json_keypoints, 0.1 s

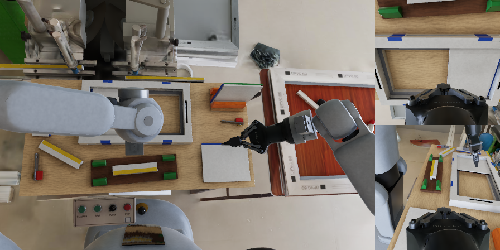R 311 -221 295, -9 78 -62, 98 16 6, 0. L 415 35 263, 37 2 -93, -5 100 0, 0. Camera 142 9 1068, 27 -15 -95, 0 -99 16
{"right": {"points": [322.2, -314.9, 370.0, 301.5, -223.1, 294.9, 321.2, -219.8, 296.1]}, "left": {"points": [370.0, 32.2, 374.8, 414.2, 44.9, 263.5, 415.2, 24.9, 263.4]}}

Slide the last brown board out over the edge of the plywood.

{"right": {"points": [339.4, -317.5, 362.2, 314.6, -238.2, 275.1, 334.1, -233.8, 275.8]}, "left": {"points": [369.9, 32.2, 374.7, 414.2, 44.9, 263.5, 415.2, 25.0, 263.4]}}
